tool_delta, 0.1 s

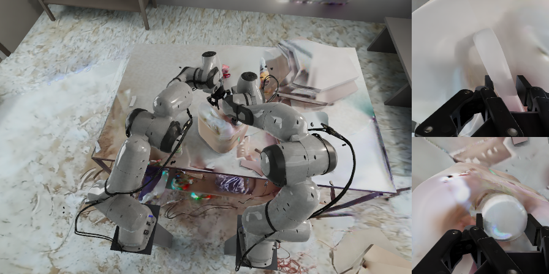R 198 1065 674, -1 100 -1, -50 -1 -86, 55. L 114 1080 777, 24 95 -18, 94 -19 29, 36. Camera 1358, 2 88 47, 100 -2 0

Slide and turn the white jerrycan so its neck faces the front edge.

R493540504497501507459 L474484518506493512464
